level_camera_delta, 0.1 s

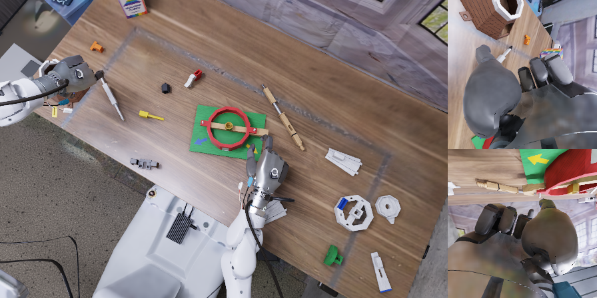R 105 853 218, -13 67 73, -78 39 -49, 23, tips -35 -150 236, -34 -181 238, -13 -152 139, 9 -147 136, 26 -157 126. L -440 810 403, -42 81 42, 69 -1 72, 87, tips -46 110 241, -47 213 240, -12 143 142, 9 141 144, 23 151 131. Camera 956, 0 97 23, 100 0 0

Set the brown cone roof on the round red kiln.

R500500500500500500499t500500500i500500500 L480498507500495500507t500499500i500501500
